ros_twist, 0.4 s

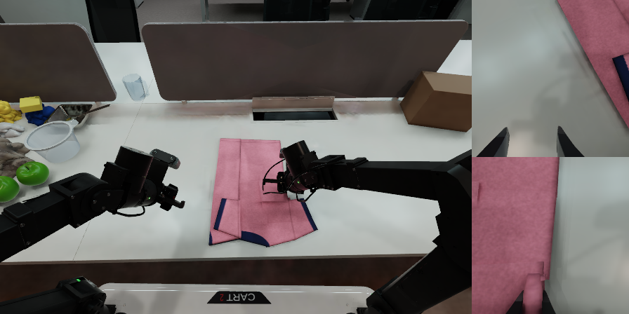R 347 -150 33, 47 11 -87, 2 -99 -11, 12. L 270 181 115, 55 -23 -80, -42 -91 -3, 33. Camera -50 0 621, 66 1 -75, 1 -100 0

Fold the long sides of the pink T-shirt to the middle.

right_twist: {linear: {x: 0.000, y: 0.057, z: 0.100}, angular: {x: -0.58, y: 0.00, z: 0.02}}
right_gripper: {position: 0.000}
left_twist: {linear: {x: -0.083, y: 0.147, z: -0.007}, angular: {x: -0.17, y: -0.07, z: -0.38}}
left_gripper: {position: 0.034}
